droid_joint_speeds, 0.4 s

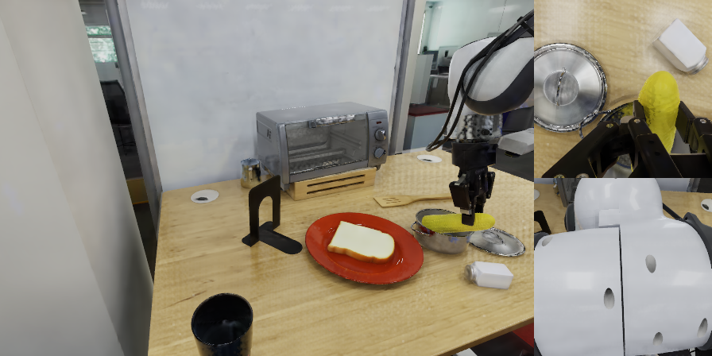R joints -25 -2 6 -144 1 128 -9, 372 -128 98, -24 10 -97, 22 97 4, 33. Camera 306 533 433, 66 -63 -41, -70 -72 -3

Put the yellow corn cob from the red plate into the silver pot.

[0.00, 0.01, 0.00, 0.02, 0.00, -0.02, 0.00, 1.00]
